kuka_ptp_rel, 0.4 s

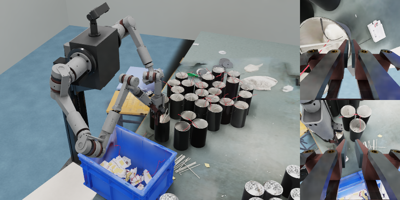R joints 165 -53 -128 -117 87 99 16, 414 -161 339, 32 50 -81, 84 -55 -1, 16. L joints -127 -109 158 -88 -31 116 -55, 393 -40 151, 0 0 -100, -46 -89 0, 5. Camera 863 -1477 1347, -28 78 -56, 94 34 0

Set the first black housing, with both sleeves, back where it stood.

R: GRIP(17.6)
L: PTP_REL {A1 -0.47, A2 0.38, A3 -2.12, A4 -1.01, A5 0.09, A6 1.82, A7 1.35}
L: GRIP(0.0)
